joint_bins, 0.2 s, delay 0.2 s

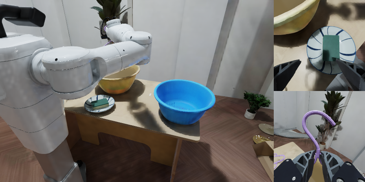R joints 2 -68 4 -73 84 24 -8, 673 77 409, 74 58 -33, 65 -74 15, 14. L joints -5 -30 24 -121 -106 42 27, 392 117 138, 32 -28 -90, -66 -75 0, 78. Camera -286 -516 637, 79 33 -51, 38 -92 0

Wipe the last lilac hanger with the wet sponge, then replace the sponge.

120 128 139 129 147 129 126 0 129 119 132 130 125 122 132 255
